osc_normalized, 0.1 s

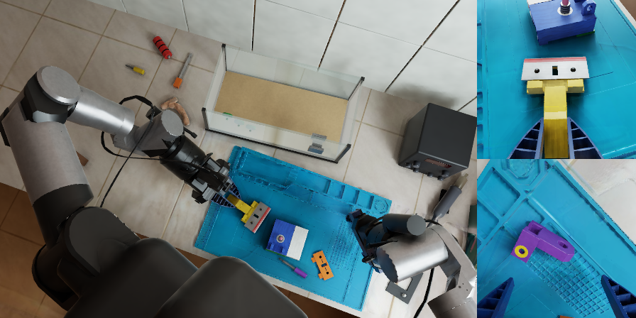R 373 -157 49, 10 16 -98, -42 -89 -19, 84. L 258 136 13, 6 -79 -61, -100 -8 0, 21. Camera 127 12 1055, 21 17 -96, 64 -77 0

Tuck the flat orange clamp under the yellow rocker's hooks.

[-0.140, 0.025, -0.004, -0.022, 0.118, -0.019, -0.62, 0.000, 0.000, 0.000, 0.000, 0.000, 0.000, 1.00]
